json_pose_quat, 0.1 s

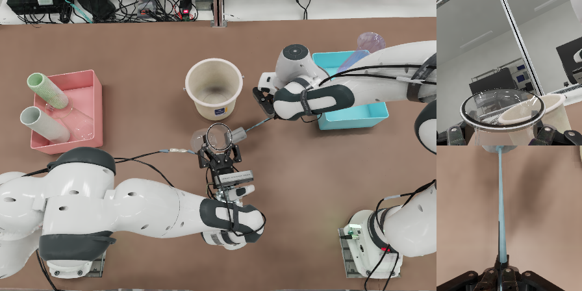R 433 -222 79, -7 -2 -100, 89 46 -7, 1. L 287 13 225, 96 18 21, 24 -90 -35, 70. Camera -62 -14 1057, 35 2 -94, 0 -100 -2
{"right": {"position": [0.433, -0.222, 0.079], "rotation": [0.022, -0.521, -0.853, 0.026], "gripper": 0.001}, "left": {"position": [0.287, 0.013, 0.225], "rotation": [0.211, -0.626, 0.060, -0.749], "gripper": 0.070}}

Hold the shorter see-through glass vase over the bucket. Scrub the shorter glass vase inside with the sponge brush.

{"right": {"position": [0.449, -0.210, 0.049], "rotation": [-0.005, -0.464, -0.885, 0.013], "gripper": 0.000}, "left": {"gripper": 0.029}}
